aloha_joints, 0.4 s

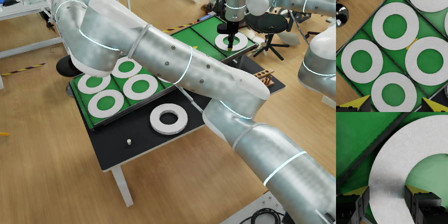R joints -100 72 -4 95 -88 6 67, 775 -337 178, 0 -12 -99, 72 -69 8, 49. L joints 124 65 4 70 55 6 -47, 883 383 345, 0 -1 -100, -71 -71 1, 59. Camera -86 567 958, 57 -31 -76, -49 -87 -1
[2.161, 1.134, 0.066, 1.214, 0.957, 0.099, -0.823, 0.70, -1.753, 1.248, -0.066, 1.654, -1.541, 0.096, 1.174, 0.58]

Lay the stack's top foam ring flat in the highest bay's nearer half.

[2.161, 1.134, 0.066, 1.214, 0.957, 0.099, -0.823, 0.70, -1.742, 1.245, -0.083, 1.651, -1.554, 0.108, 1.177, 0.52]
